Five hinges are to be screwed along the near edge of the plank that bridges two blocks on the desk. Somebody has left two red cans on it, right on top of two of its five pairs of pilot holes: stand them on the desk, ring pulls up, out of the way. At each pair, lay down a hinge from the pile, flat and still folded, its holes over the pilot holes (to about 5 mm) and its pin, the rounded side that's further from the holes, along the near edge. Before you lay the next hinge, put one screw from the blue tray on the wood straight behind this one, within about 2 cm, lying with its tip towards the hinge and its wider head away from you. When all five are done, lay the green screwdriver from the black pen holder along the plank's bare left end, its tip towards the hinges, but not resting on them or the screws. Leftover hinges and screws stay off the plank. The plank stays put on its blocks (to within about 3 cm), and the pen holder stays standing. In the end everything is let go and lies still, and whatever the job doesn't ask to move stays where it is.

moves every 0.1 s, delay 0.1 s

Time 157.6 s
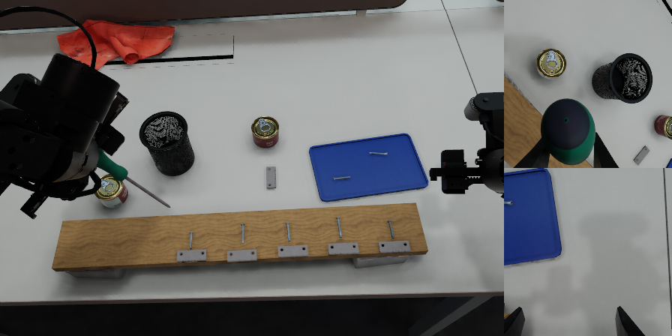C558 R570645334501587549600501498060 L433617328483585550562470572026

L483516486488492485490
L484516486488492485490
L485516486487492485490
L486517486487493485490
L487519486487493485490
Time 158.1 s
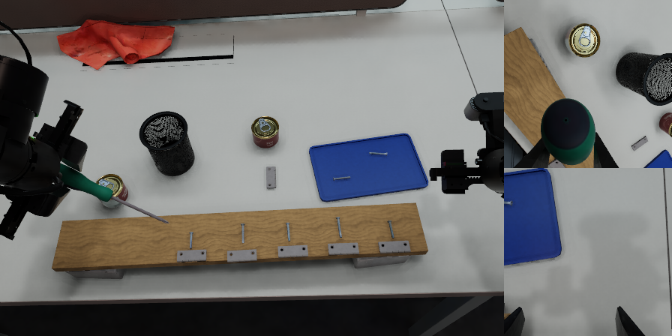C558 R570645334501587549600501498060 L425624323500594533541470586026

L488520486487494484490
L490521487487494484490
L491522488487494484490
L494523488487493484490
L495523488487493483490
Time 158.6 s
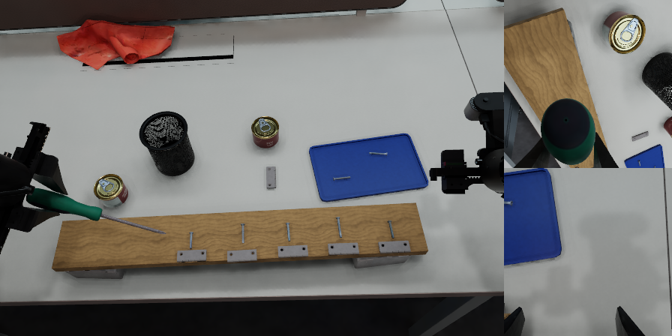C558 R570645334501587549600501498060 L418633318520596518522478595026

L497524489486493482490
L499524490486493482490
L502522491487493483490
L503519492488494485490
L504514493490495487490
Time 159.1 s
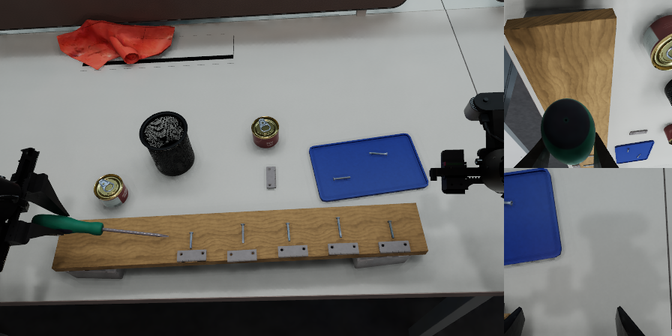C558 R570645334501587549600501498060 L416643316542590505505492600026

L504511494493497490490
L504509494495498493490
L504508495495498494490
L504508496496498495490
L504508496496498494490
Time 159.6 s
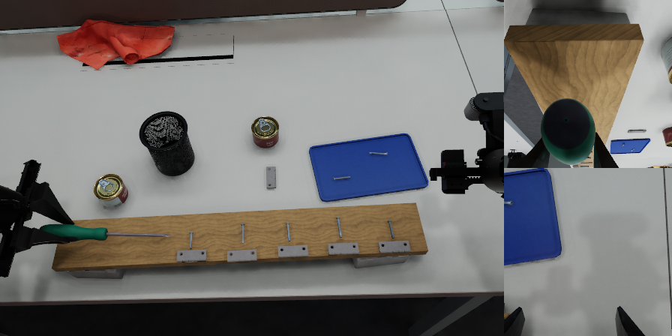C558 R570645334501587549600501498060 L416648315550587502501497600026

L504507496495498494490
L504506497496498495490
L504503496497499496490
L504500496498500497490
L504499496497500498490
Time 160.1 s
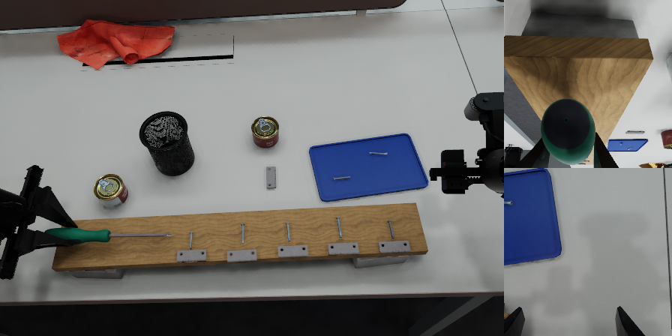C558 R570645334501587549600501498060 L416650315553585501499499600026

L504499496497500498490
L504499496497500498490
L503499496
L502499498
L502500499
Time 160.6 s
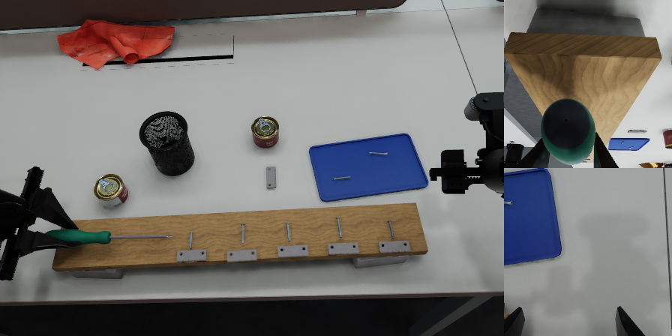C558 R570645334501587549600501498060 L417650314554584499499501600026

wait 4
L500504501
L501507503
L501509504
L500508505
L500508503
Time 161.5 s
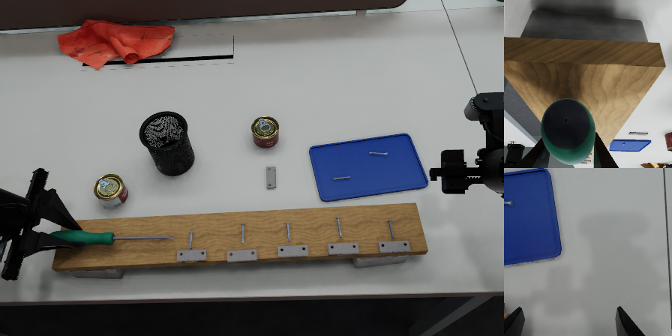C558 R570645334501587549600501498060 L418653315554584498500502600026

L500509502
L500509501
L500505502
L500502502
L499502501501499500515
